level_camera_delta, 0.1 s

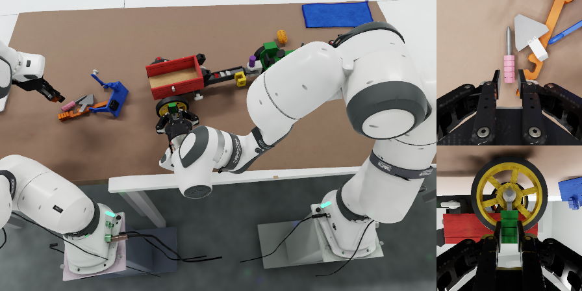R -143 813 531, -27 32 91, -96 -1 -28, 22. L -543 836 600, 17 97 17, 71 0 -71, 26. Camera 914, 0 90 44, 100 0 0

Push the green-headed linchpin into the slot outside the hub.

R499511502499500499478 L500500500500500500501
